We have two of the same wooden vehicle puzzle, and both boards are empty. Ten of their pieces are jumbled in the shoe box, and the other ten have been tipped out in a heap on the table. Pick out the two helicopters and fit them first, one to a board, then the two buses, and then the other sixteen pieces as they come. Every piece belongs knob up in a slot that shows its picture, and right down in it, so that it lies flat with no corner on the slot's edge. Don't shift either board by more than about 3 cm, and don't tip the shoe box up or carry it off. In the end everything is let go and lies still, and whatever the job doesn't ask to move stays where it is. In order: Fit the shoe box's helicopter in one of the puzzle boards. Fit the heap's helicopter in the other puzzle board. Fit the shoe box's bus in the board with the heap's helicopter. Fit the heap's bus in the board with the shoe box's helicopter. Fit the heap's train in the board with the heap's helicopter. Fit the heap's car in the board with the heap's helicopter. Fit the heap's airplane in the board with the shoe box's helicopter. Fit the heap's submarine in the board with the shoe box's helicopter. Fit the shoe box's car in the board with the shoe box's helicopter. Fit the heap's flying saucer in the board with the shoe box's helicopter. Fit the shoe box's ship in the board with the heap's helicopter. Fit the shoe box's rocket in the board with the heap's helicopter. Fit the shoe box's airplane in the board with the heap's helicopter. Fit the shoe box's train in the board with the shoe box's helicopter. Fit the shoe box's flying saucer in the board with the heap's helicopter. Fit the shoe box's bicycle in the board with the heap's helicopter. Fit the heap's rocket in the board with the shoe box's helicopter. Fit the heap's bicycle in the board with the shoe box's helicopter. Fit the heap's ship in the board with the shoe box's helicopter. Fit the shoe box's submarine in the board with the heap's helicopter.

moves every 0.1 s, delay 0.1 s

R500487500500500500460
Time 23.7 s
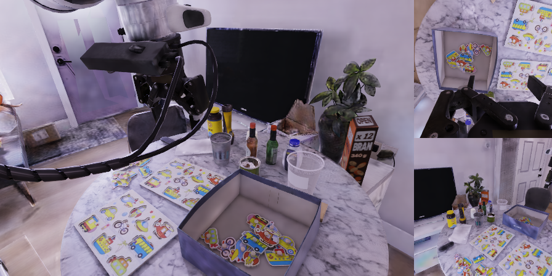C529 R482553353508599509415502553088e387461271

R500474499500500500460
R513475509500500500460
R526481518500500500460
R540517525499500501460
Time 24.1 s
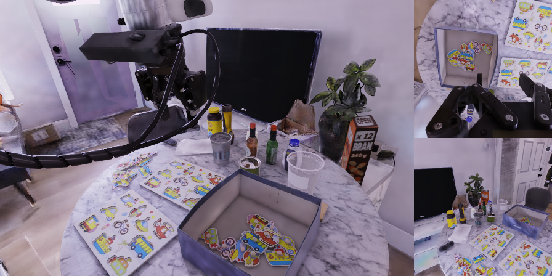C529 R483548353509599509415503553061e388461272

R551552529498500502467
R556578527498499503476
R558590522498499503485
R555591517498499503495
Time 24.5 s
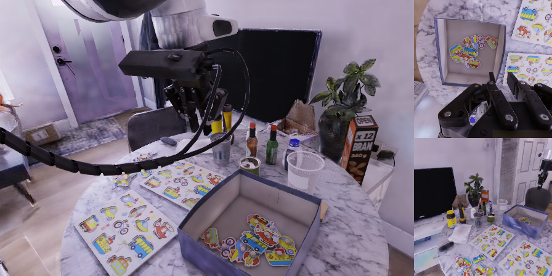C529 R494560359508599508416502554025e399460283

R553587515499499503500
R552583514499499502500
R552582513499499501500
R553582512498499501500
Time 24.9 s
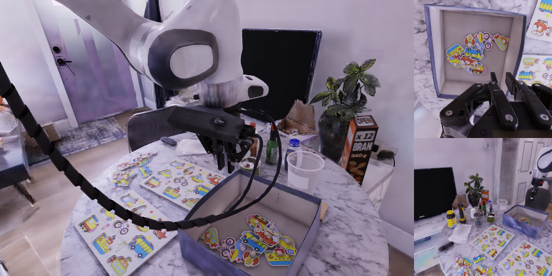C529 R507587362504600506416500554023e416464302

R554584511
R555585510499499501500
R554586511499499501500
R551579511
